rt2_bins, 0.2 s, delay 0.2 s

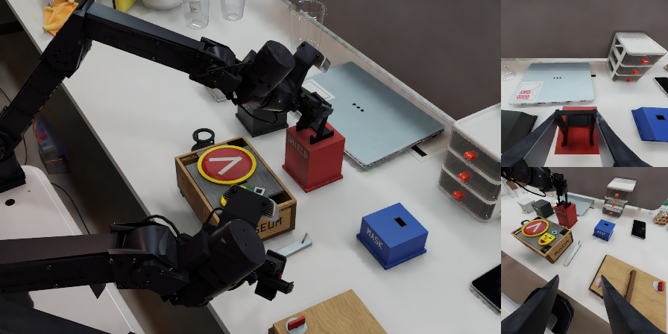R 222 -282 199, 76 37 -53, 43 -90 -1, 59. L 537 -20 175, 87 -3 -49, -4 -100 1, 53. Camera -118 -784 890, 41 63 -66, 84 -55 0

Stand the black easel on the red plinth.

0 128 128 128 128 128 128 77 128 128 128 128 128 128 204
